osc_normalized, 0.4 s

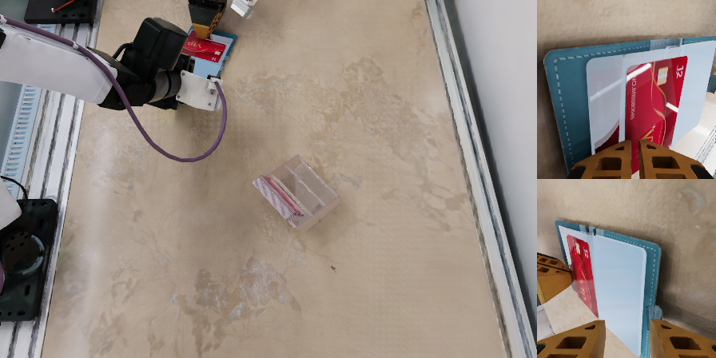R 243 37 39, 23 66 -72, -27 -67 -69, 25. L 271 162 22, -21 -64 -74, -21 -71 68, 0. Camera 382 -537 753, 2 44 -90, 100 -3 1

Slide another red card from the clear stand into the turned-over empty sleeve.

[0.003, -0.003, -0.001, 0.000, 0.000, 0.000, 0.45, -0.041, -0.123, 0.030, -0.009, -0.016, 0.012, 1.00]
